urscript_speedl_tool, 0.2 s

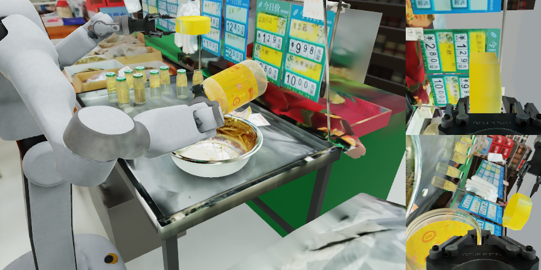R -8 384 1010, -1 3 100, -35 -94 3, 6. L -120 233 1344, 100 0 6, 0 -100 0, 54. Camera 702, 0 49 87, 100 0 0

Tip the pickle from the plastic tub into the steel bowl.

speedl(in_tool([0.009, 0.049, 0.055, 0.17, 0.06, 0.68]), a=5) # right
rq_move(255) # right
speedl(in_tool([0.000, 0.000, 0.000, 0.00, 0.00, 0.00]), a=5) # left
rq_move(147) # left
